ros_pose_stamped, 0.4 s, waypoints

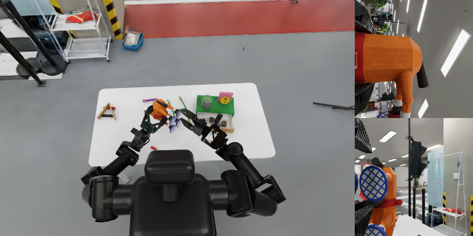R 453 -41 310, 64 77 -1, 0 -1 -100, 88. L 523 49 264, 71 -58 40, -63 -77 0, 72. Camera -96 -15 1280, 47 -2 -88, -3 -100 0
right_pose: {position: {x: 0.4529, y: -0.0414, z: 0.3103}, orientation: {x: -0.667, y: 0.240, z: -0.240, w: 0.663}}
right_gripper: {position: 0.0877}
left_pose: {position: {x: 0.5231, y: 0.0491, z: 0.2640}, orientation: {x: 0.516, y: -0.184, z: 0.788, w: 0.281}}
left_gripper: {position: 0.0720}

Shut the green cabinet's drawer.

right_pose: {position: {x: 0.4393, y: -0.0573, z: 0.3076}, orientation: {x: -0.668, y: 0.240, z: -0.239, w: 0.662}}
right_gripper: {position: 0.0868}
left_pose: {position: {x: 0.5229, y: 0.0491, z: 0.2649}, orientation: {x: 0.516, y: -0.183, z: 0.788, w: 0.282}}
left_gripper: {position: 0.0308}
